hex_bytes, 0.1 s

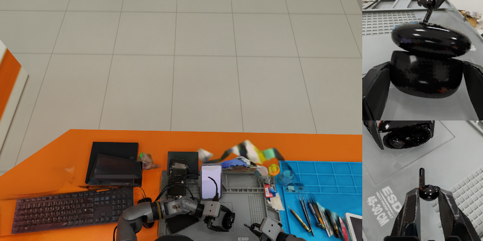R 249 1014 113, -60 69 41, 57 1 82, 16. L 160 1036 141, 91 31 -27, -25 -9 -96, 61. Camera 1066, -1 88 47, 100 1 0

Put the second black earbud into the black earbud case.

82C8048048507CF7B4FF780080080080080080062B
